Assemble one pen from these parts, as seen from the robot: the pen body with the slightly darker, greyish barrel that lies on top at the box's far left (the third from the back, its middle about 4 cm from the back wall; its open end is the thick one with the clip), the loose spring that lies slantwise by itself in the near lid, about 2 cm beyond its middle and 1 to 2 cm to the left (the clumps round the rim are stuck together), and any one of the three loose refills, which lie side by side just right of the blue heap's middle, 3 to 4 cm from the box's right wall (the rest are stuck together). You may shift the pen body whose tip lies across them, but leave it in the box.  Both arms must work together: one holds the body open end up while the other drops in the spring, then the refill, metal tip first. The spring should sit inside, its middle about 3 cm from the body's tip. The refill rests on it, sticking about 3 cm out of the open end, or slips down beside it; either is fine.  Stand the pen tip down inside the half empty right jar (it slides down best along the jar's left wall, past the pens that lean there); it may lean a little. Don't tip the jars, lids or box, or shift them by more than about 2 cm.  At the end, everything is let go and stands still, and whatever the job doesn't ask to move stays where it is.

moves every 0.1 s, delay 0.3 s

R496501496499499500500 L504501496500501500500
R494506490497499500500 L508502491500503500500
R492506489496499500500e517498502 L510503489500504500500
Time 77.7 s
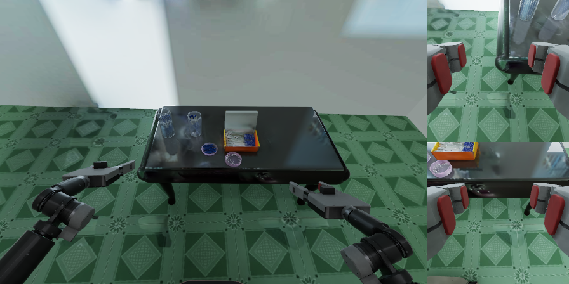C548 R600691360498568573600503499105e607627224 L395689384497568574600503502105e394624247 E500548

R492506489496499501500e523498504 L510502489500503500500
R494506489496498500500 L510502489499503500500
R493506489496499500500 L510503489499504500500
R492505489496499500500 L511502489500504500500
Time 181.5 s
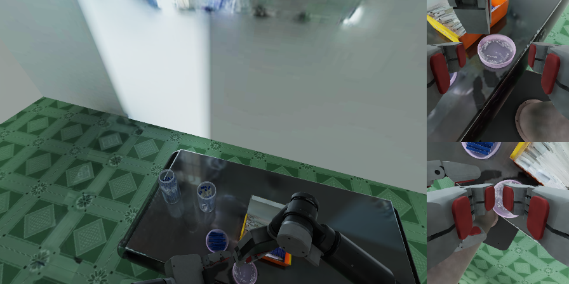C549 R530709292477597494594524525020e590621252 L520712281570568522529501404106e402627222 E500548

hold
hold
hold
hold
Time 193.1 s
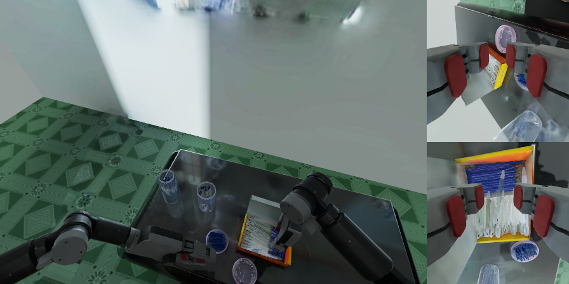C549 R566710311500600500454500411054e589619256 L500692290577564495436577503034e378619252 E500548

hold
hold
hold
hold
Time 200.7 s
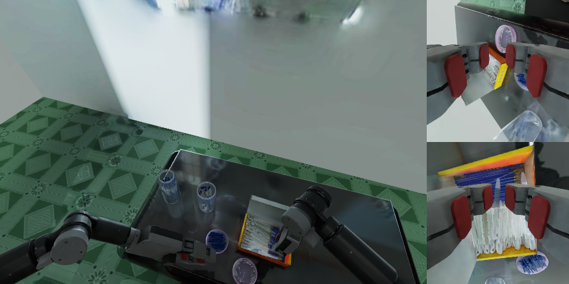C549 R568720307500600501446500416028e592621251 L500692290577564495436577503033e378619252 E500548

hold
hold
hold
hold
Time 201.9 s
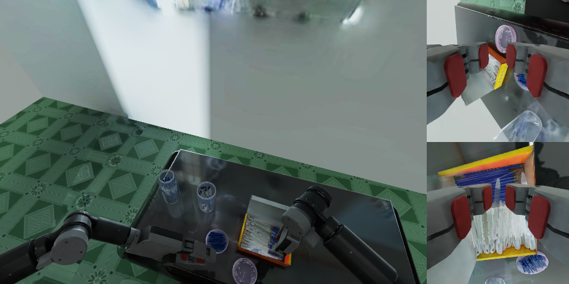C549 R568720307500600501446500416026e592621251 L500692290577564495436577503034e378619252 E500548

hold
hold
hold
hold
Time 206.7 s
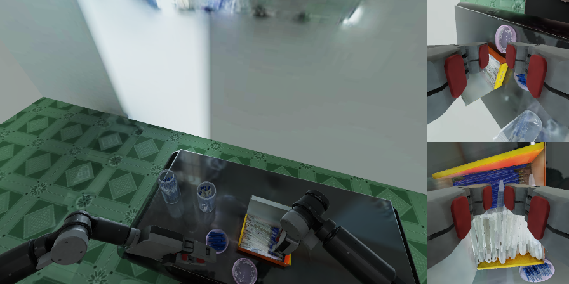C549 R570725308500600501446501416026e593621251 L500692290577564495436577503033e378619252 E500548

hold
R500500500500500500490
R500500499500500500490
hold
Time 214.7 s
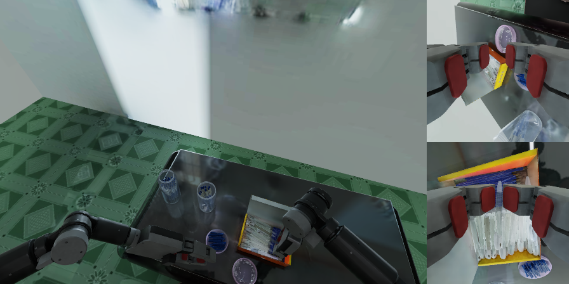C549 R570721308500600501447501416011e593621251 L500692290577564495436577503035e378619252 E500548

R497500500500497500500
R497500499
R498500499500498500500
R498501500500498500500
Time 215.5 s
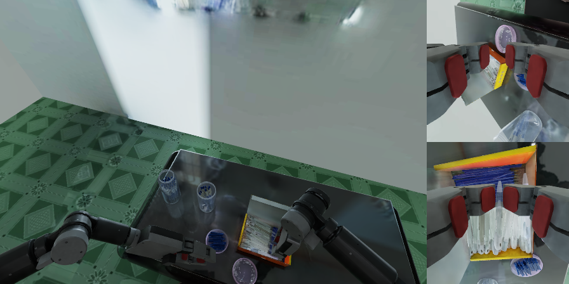C549 R568721307500600501453500412011e592621251 L500692290577564495436577503034e378619252 E500548

R498500499500497500500
R498500499500498500500
R497500500500498500500
R497500500500497500500
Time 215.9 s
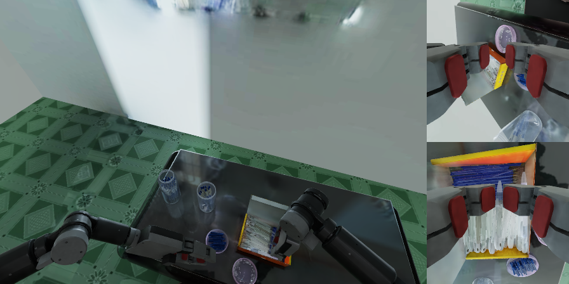C549 R567721307500600501456500410011e592621251 L500692290577564495436577503033e378619252 E500548

hold
hold
hold
hold
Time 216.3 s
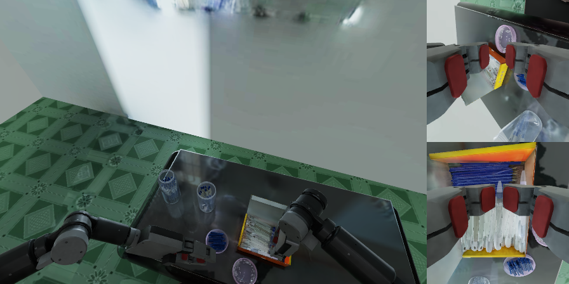C549 R566721307500600501459500409011e592621251 L500692290577564495436577503033e378619252 E500548

hold
hold
hold
hold
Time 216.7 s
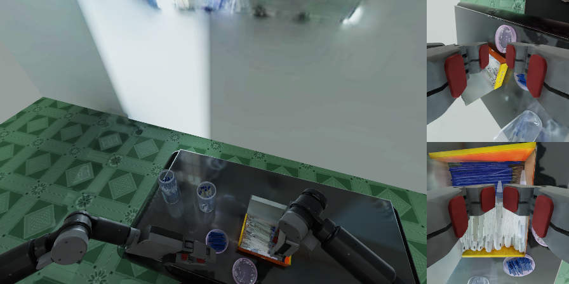C549 R566721307500600501460500409011e592621251 L500692290577564495436577503032e378619252 E500548

hold
hold
hold
hold
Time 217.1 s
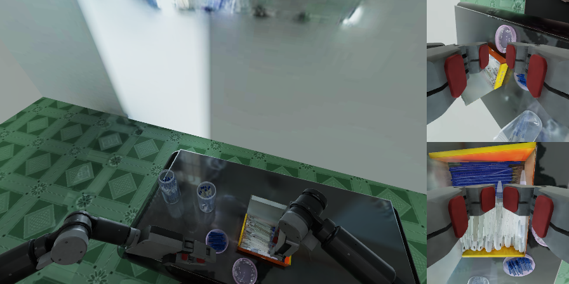C549 R566721307500600501460500409011e592621251 L500692290577564495436577503032e378619252 E500548

hold
hold
hold
hold
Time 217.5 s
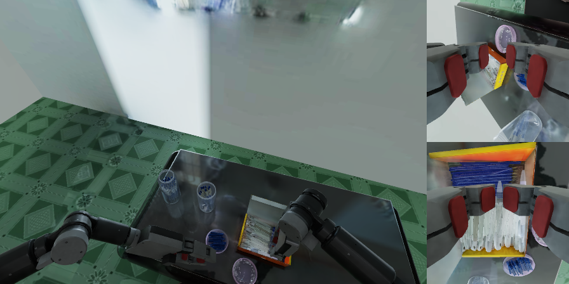C549 R566721307500600501460500409011e592621251 L500692290577564495436577503033e378619252 E500548

hold
hold
hold
hold
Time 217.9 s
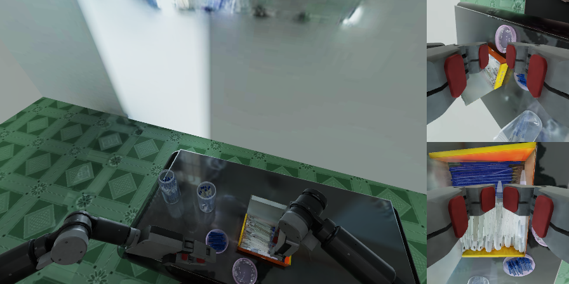C549 R566721307500600501460500409011e592621251 L500692290577564495436577503033e378619252 E500548

hold
hold
hold
hold
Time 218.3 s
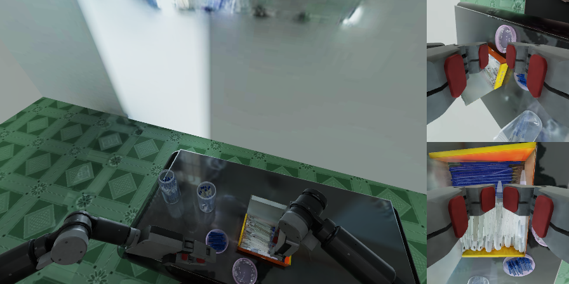C549 R566721307500600501460500409011e592621251 L500692290577564495436577503034e378619252 E500548

hold
hold
R500502500
R500503500
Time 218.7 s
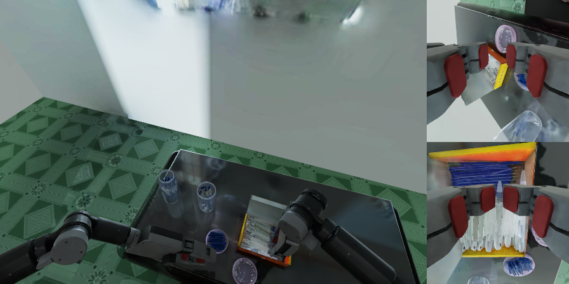C549 R566721307500600501460500409011e592621251 L500692290577564495436577503034e378619252 E500548

R500502500
R500502500
R500502500
R501502500
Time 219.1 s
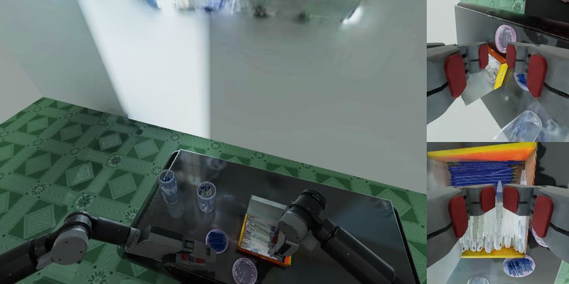C549 R565722307500600501460500408011e592621251 L500692290577564495436577503035e378619252 E500548

R500503500
R500503500
R500502500
R500500500
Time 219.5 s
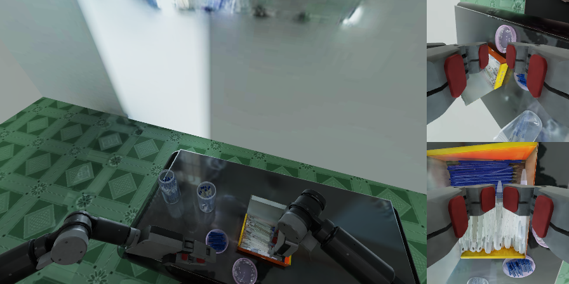C549 R565723307499600501460500408011e592621252 L500692290577564495436577503035e378619252 E500548

hold
hold
hold
hold
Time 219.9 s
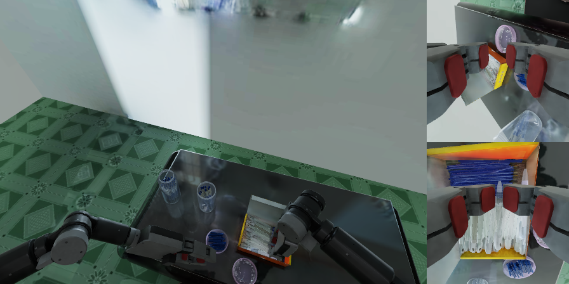C549 R565723307499600501460501408011e592621252 L500692290577564495436577503035e378619252 E500548

R500501500500500500506
R499500500500500499506
R500498500500500499509
R500497500500500500508
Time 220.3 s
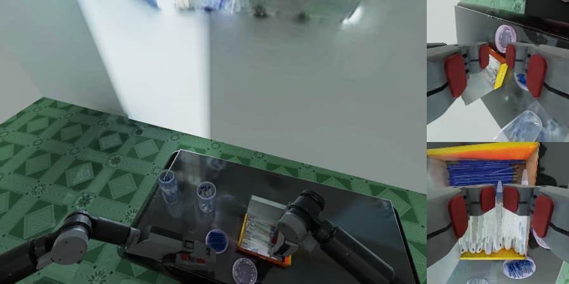C549 R565723307499600501460501408013e592621252 L500692290577564495436577503035e378619252 E500548

R500493499
R499487500
R496492506502501500490
R492498510504502500491
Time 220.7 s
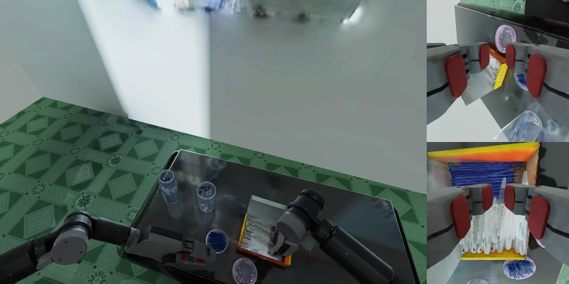C549 R566721307501600500460501408024e592621252 L500692290577564495436577503035e378619252 E500548

R491499510504502500500
R490499510504501500500
R490499511504501499500
R491500510504502499500
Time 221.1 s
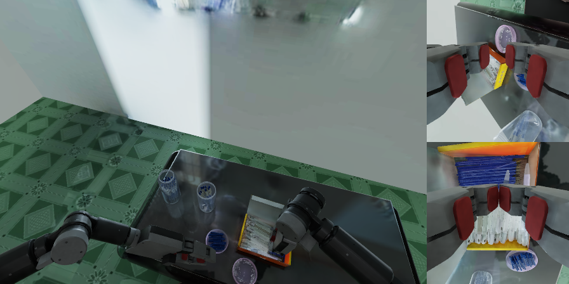C549 R563719310500600505458504409012e590621252 L500692290577564495436577503034e378619252 E500548

R491499510504501500500
R493499508503501500500
R494500506503501499495
R494500507503501499495
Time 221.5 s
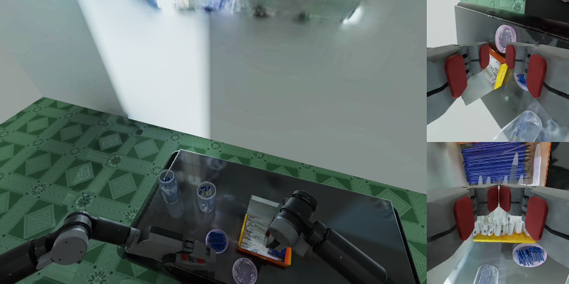C549 R559718315501599511456510411013e588621251 L500692290577564495436577503033e378619252 E500548

R494500507502501500506e502499504
R494500506502501500500e503499504
R496499506503501499505
R496499505502501500505
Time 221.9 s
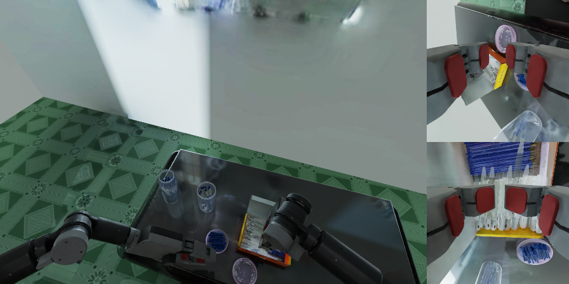C549 R556718317502599515455514412003e587620251 L500692290577564495436577503032e378619252 E500548

R496500505502500500505
R496500504
R497500504501501500507
R497500504
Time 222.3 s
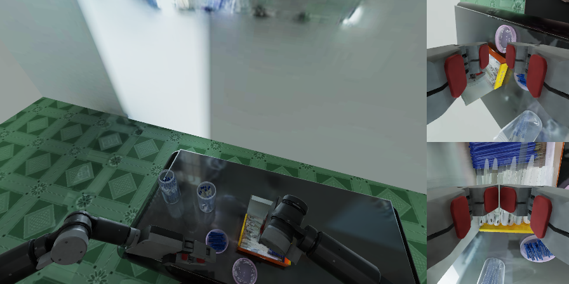C549 R555718320503598518454518413003e587620252 L500692290577564495436577503033e378619252 E500548

R497500503501500500505
R497500502502500500500
R498500502501501500505
R498500502501501500505e503499504
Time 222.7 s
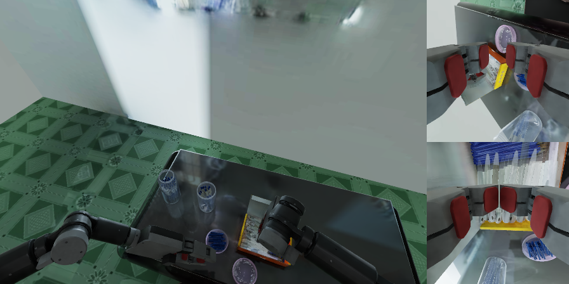C549 R554718321503598519454519413005e586620252 L500692290577564495436577503032e378619252 E500548

R498500502e503499504
R500500502
R498500502501500500505
R498500502501500500505
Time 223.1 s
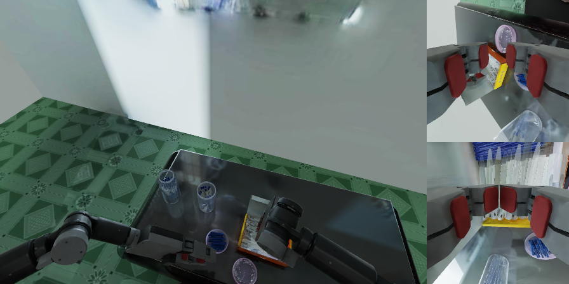C549 R553718322504598521453521414005e586620253 L500692290577564495436577503033e378619252 E500548

R498500502501500500505
R498500502501501499505
R498500502500501499506
R498500502500500500506
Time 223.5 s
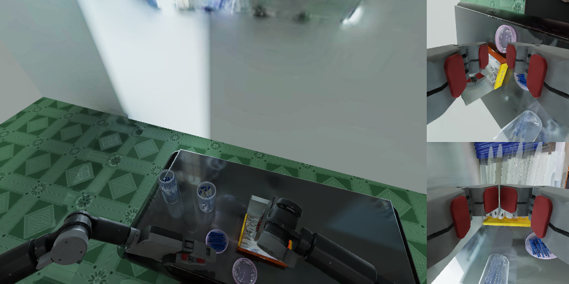C549 R552718323504597522453521414004e586620253 L500692290577564495436577503034e378619252 E500548

R498500502
R498500502501500500506
R499500501501500500505
R500500500500500500505
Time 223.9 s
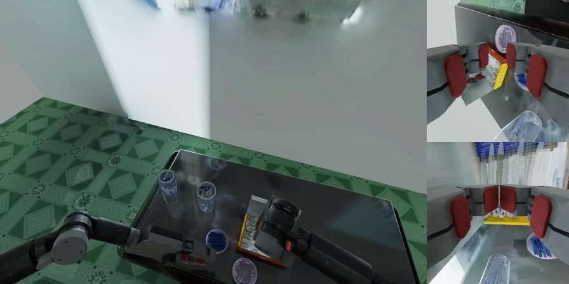C549 R552718324505597523453522415003e585619253 L500692290577564495436577503035e378619252 E500548

R500500500500500500507
hold
R500501500500500500505
hold
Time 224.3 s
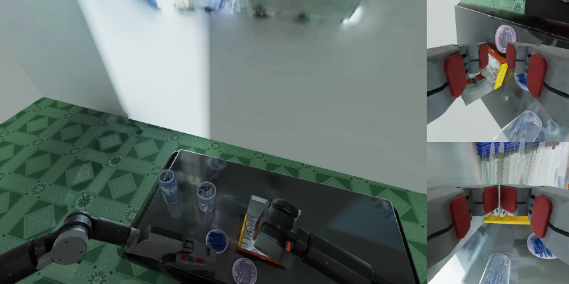C549 R551718324505597523453523415005e585619253 L500692290577564495436577503035e378619252 E500548

R500500500500500500506
R500500500500500500506
hold
R500500500500500500505
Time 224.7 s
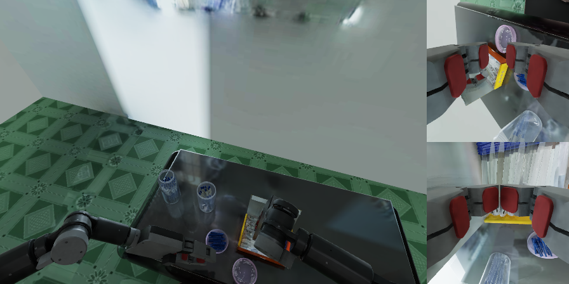C549 R551718324505597523453523415006e585619253 L500692290577564495436577503035e378619252 E500548

hold
R499500500500500500505
R500501500500500500505
R500501500500500500505
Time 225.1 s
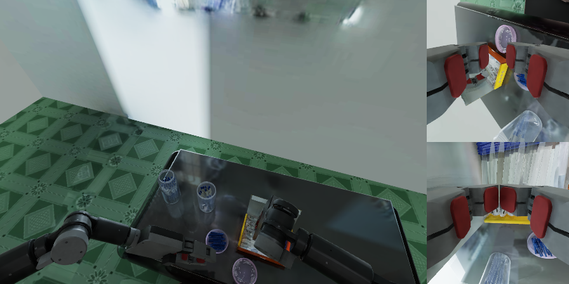C549 R551718324505597523453523415002e585619253 L500692290577564495436577503035e378619252 E500548

R500500499500500500505
R500500500500500500505
R500500500500501500507
hold
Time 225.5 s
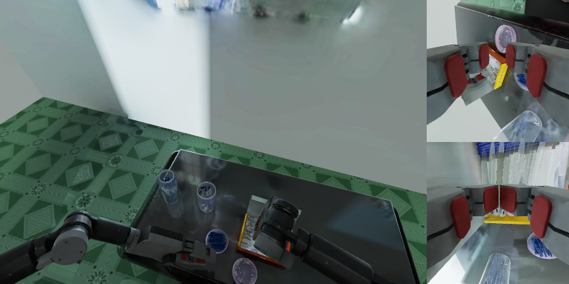C549 R551718324505597523453523415002e585619253 L500692290577564495436577503035e378619252 E500548

R499500500500500500505
hold
R500501500500500500507
R500501500500500500505
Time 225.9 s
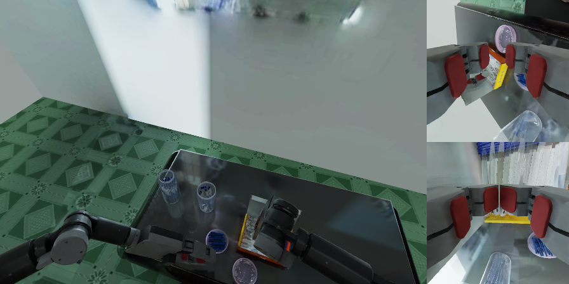C549 R551717324505597523452523415005e585619253 L500692290577564495436577503035e378619252 E500548

hold
R500500500500500500507
hold
hold
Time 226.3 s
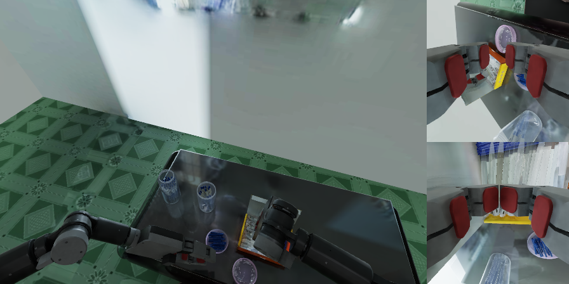C549 R551718324505597523452523415004e585619253 L500692290577564495436577503034e378619252 E500548

hold
hold
hold
hold
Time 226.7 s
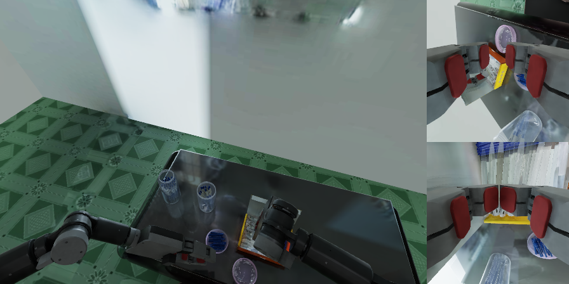C549 R551718324505597523452523415005e585619253 L500692290577564495436577503033e378619252 E500548

hold
hold
hold
hold
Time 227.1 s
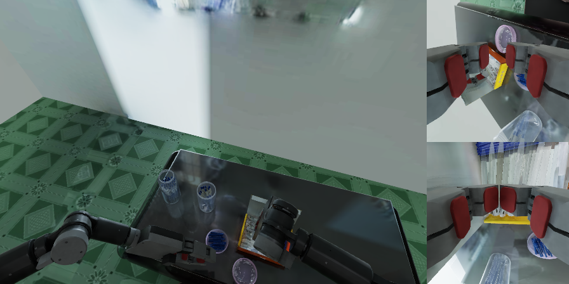C549 R551718324505597523452523415005e585619253 L500692290577564495436577503033e378619252 E500548

hold
hold
hold
hold
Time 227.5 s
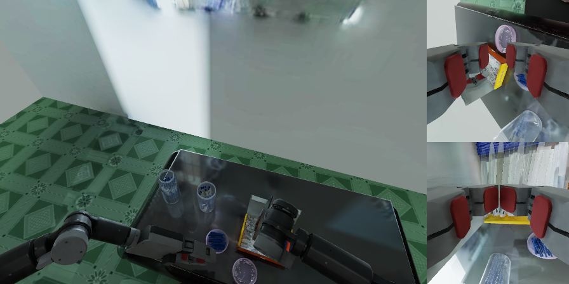C549 R551718324505597523452523415005e585619253 L500692290577564495436577503033e378619252 E500548

hold
hold
hold
hold
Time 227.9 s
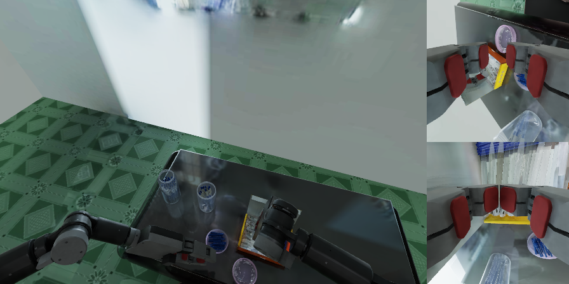C549 R551718324505597523452523415005e585619253 L500692290577564495436577503034e378619252 E500548

hold
hold
hold
hold
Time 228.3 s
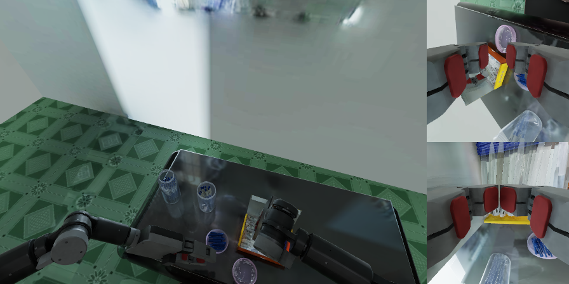C549 R551718324505597523452523415005e585619253 L500692290577564495436577503034e378619252 E500548

hold
hold
hold
hold
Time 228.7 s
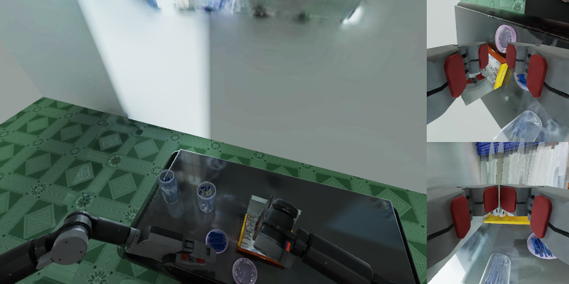C549 R551718324505597523452523415005e585619253 L500692290577564495436577503035e378619252 E500548

hold
hold
hold
hold
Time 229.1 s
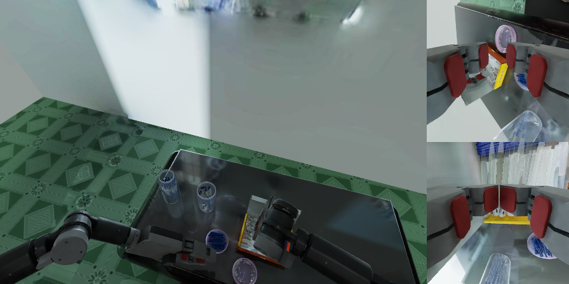C549 R551718324505597523452523415005e585619253 L500692290577564495436577503035e378619252 E500548

hold
hold
hold
hold
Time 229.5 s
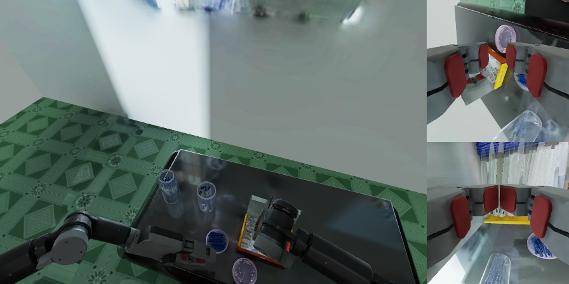C549 R551718324505597523452523415005e585619253 L500692290577564495436577503035e378619252 E500548

hold
hold
hold
R500501500
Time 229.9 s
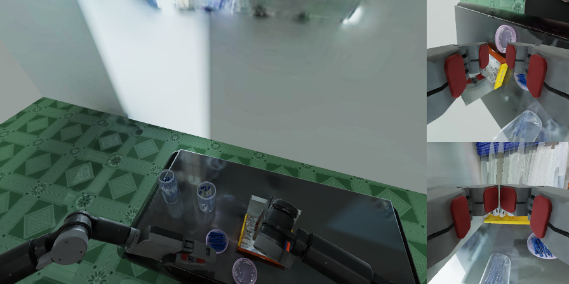C549 R551718324505597523452523415005e585619253 L500692290577564495436577503035e378619252 E500548

R500502500
R500502501
R501502501
R501503500
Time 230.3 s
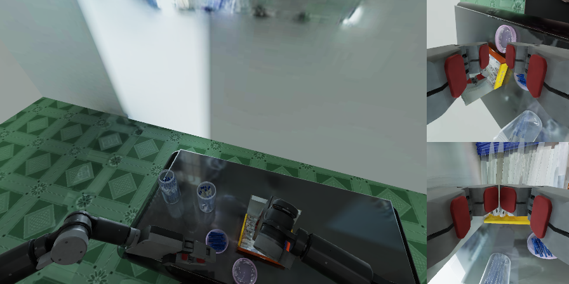C549 R551718324505597523453523415005e585619253 L500692290577564495436577503034e378619252 E500548

R500503500
R500502501
R501502501
R501503501
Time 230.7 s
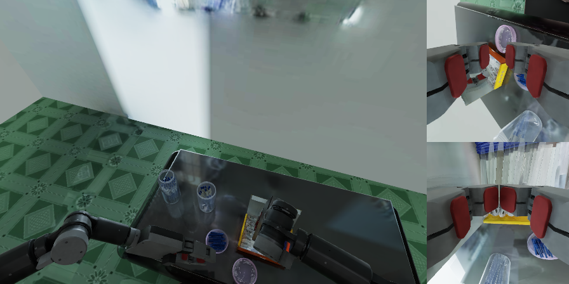C549 R551719324505597523453523415005e585619254 L500692290577564495436577503035e378619252 E500548

R500503501
R500502500
R500502500
R501503500
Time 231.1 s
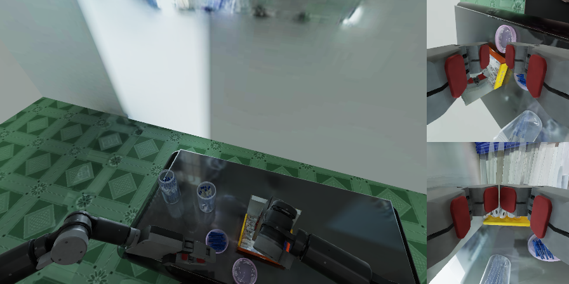C549 R551720324505597524453523415005e585619254 L500692290577564495436577503033e378619252 E500548

R501502501
R501502501
R500502501
R500502500
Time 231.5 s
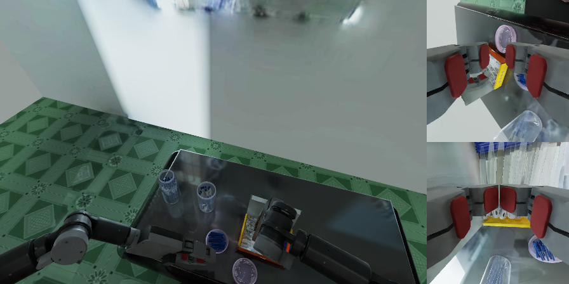C549 R551721325505597524453523415005e585619254 L500692290577564495436577503033e378619252 E500548

R500502500
R501503500
R501503501
R500500500
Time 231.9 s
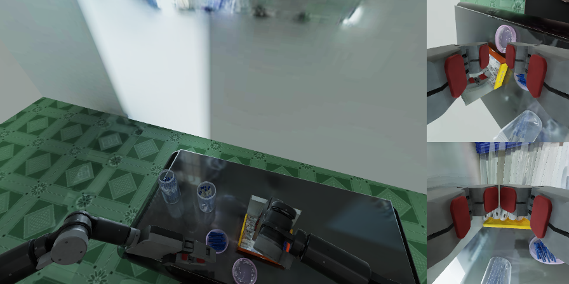C549 R552721325505597524453523415005e585619254 L500692290577564495436577503033e378619252 E500548

R500500500
hold
hold
hold
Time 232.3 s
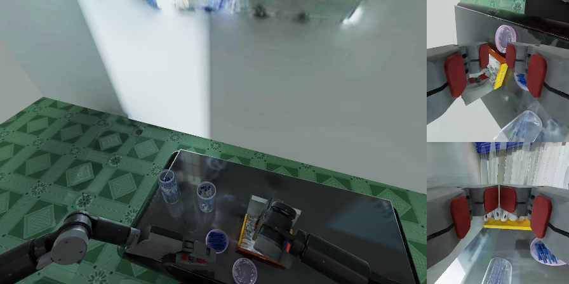C549 R552722325505597524453523415005e585619254 L500692290577564495436577503033e378619252 E500548

hold
hold
hold
hold
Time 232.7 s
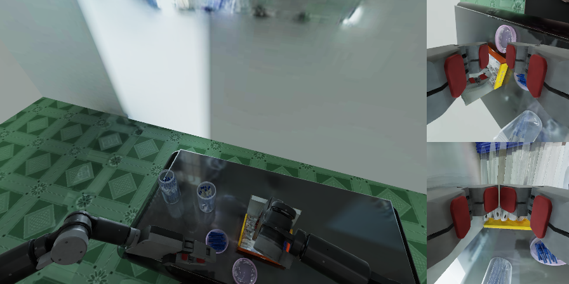C549 R552722325505597524453523415005e585619254 L500692290577564495436577503033e378619252 E500548

hold
hold
hold
hold
